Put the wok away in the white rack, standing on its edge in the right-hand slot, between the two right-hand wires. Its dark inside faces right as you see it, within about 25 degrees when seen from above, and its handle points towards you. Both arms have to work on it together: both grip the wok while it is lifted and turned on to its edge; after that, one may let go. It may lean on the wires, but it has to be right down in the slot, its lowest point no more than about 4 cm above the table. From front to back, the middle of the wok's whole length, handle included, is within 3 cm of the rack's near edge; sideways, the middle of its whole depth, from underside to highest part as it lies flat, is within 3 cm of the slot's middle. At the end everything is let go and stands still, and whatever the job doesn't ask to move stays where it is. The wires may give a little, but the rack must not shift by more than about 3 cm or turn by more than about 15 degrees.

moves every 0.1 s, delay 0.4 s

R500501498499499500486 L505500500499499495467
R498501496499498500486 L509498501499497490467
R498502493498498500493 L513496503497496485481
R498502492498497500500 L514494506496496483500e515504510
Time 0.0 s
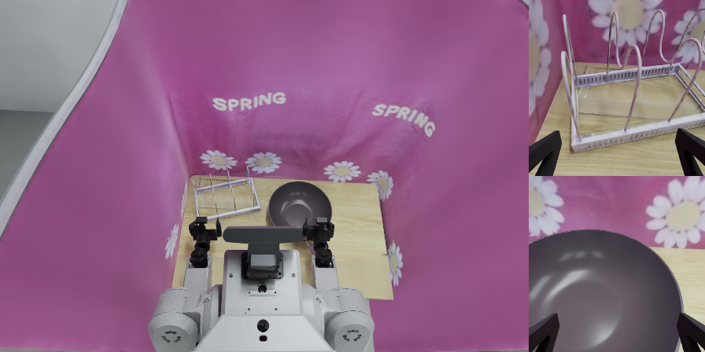C559 R565827386502538593600499499089e558812227 L442824384500537593600496501090e451812226

R497502491497497500500e512496493 L517491508496497482500e509505514
R497503490497497500500 L518490509496499483500
R497503489497496500500 L521492510495500483500
R496504488496496500500 L525493511494500483500e512506519
R496504487496496500500 L527495512494501486500e501507519
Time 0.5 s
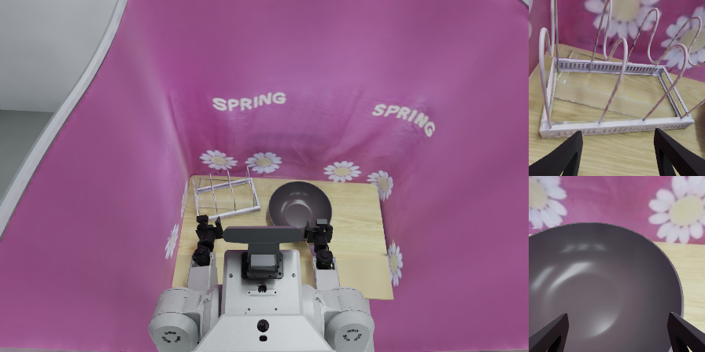C559 R564828383499542591600498502075e560811225 L449824386506542590595470507056e459813229

R496503487496496500500 L528498512495504489500
R496504487496496500500 L528503513494504491500
R496504486496496500500 L532504513494505492500e501507521
R496504486495496500500 L536504514495506494500e490508522
R496504486495496500500 L536505514496507498500
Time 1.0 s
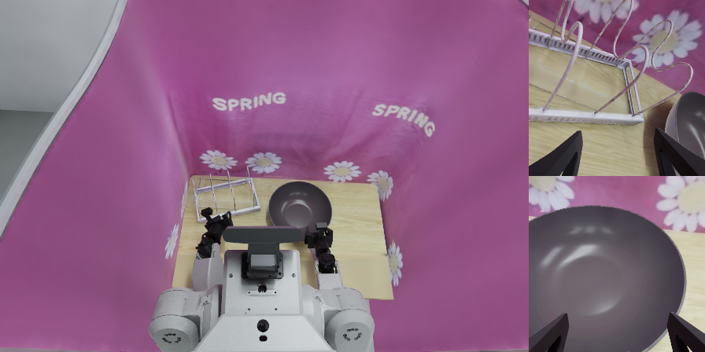C559 R564830377495548588600498507075e565808220 L463822390522548585584446508056e463816238

R496503487496496500500 L531510515495506502500
R497504486496496500500 L536510515496507502500e487508526
R497504486495496500500 L542509515497508503500e481508528
R496504487496496500500 L537510514497508506500
R496503489497496501500 L529513514497506509500
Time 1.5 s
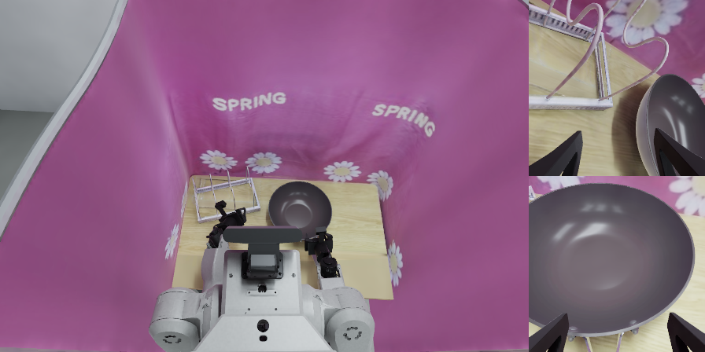C559 R562832370490555583599498513075e569805216 L480827396534554577580440507056e463819248

R496503489496496501500 L536512512498507508500e486505529
R497503489496497500500 L541511507499507507500e480505527
R496501491497497500500 L534511506501507509500
R497501495 L509508507501502507500
R498500499 L500503504
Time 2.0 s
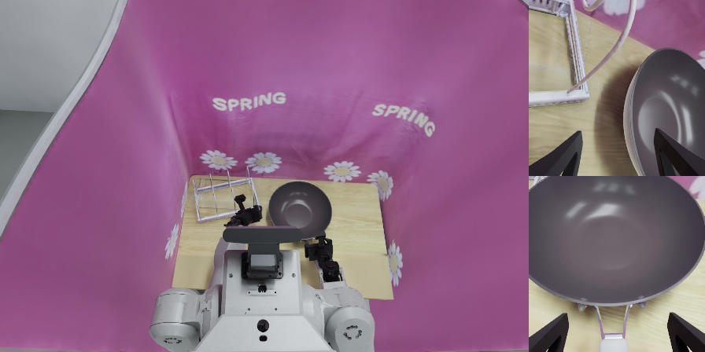C559 R562835363486561578598499519075e574802212 L503833401539562567585447500056e460821260

L498499501e494501502
R498500501 L498499501e494501502
R498499501 L496499502
R498499501 L497498502
L499498501
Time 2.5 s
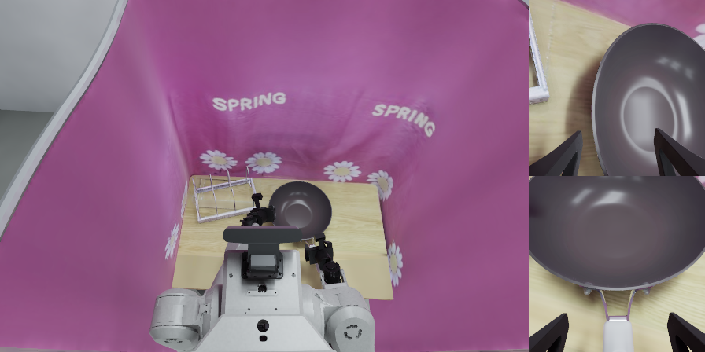C559 R561835361484563576598499521075e576800211 L512836403539565565588453494056e457822267

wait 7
R501510499497500499500 L500509506503496501500
R502519498494500499500 L501517513505493501500
R503524499493500499500 L504525514505493501500e490501508
R502525500494500498500 L505527514504494501500e491501511
R501522501496500499486 L503523514503496501490
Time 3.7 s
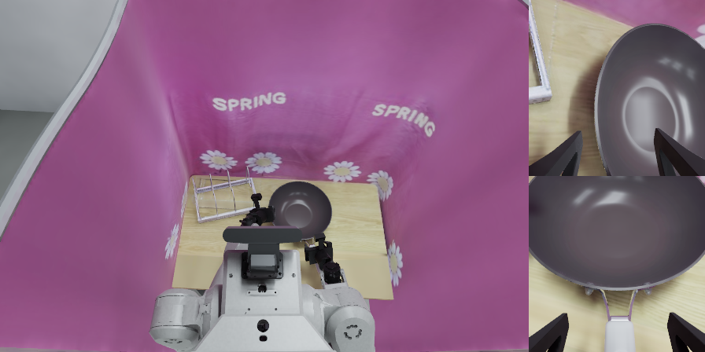C559 R561835361484564575598499522075e576801212 L511836404537564568588454496056e455822267

R501519501497500499486 L500520514503496501490
R501513501498500499480 L503512509502497500481
R500508501499500499488 L503509505501499501486
R500504501500500499460 L505504502500500500461e498500504
R501502501500500499460 L503501501500500500468
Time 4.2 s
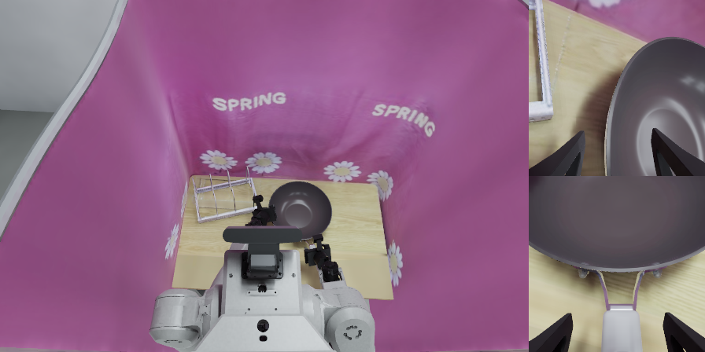C559 R562847360484571568598500522060e577802214 L512847411528559576589455501046e453823270

R500501501500500500466 L501500500500500500484
R501501501500500500470 L501500500500500499495
R501501500500500499470 L501501500500500499495
R501501500500500499470 L501501500500500499495
hold
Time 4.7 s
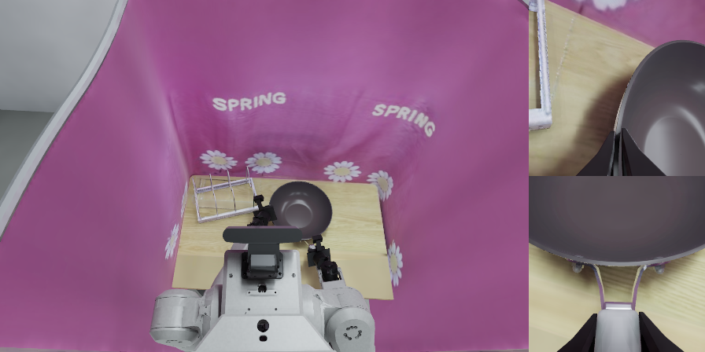C559 R561849360485572568598500522031e577803215 L513849412526558577590456502006e453823272

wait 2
L502500500
hold
R500501500502501502490 L501493499502500502495
R500501500504501504490 L502486499504500504495
R499502500508501508490 L502474499508501507495
R498500500510501510490 L503463499510501510495
R495494507514500512490 L502446502514501512495
R493488514517500513490 L500433505518500513495
R491478523520500514490 L500420509521500513495
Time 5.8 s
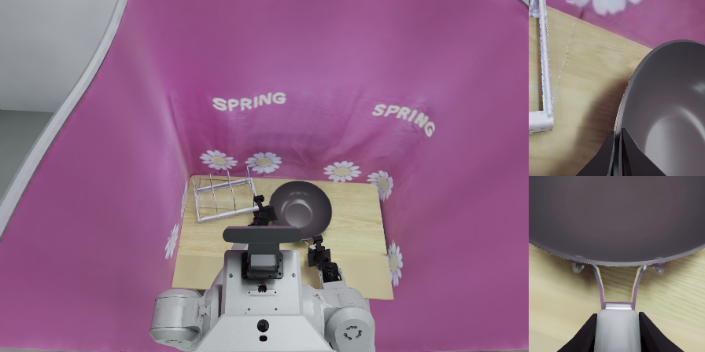C559 R562850360481568571597503523031e576802214 L513846412523556579592461501006e451823272

R489471530521500513490 L501414512521500512495
R485465536521500514490 L499414512520499513495e501499519
R482462538521499515490 L498417511519499513495e505499519
R479459538521499515490 L499423509518498513495
R478456538521499516490 L501428508517498513495
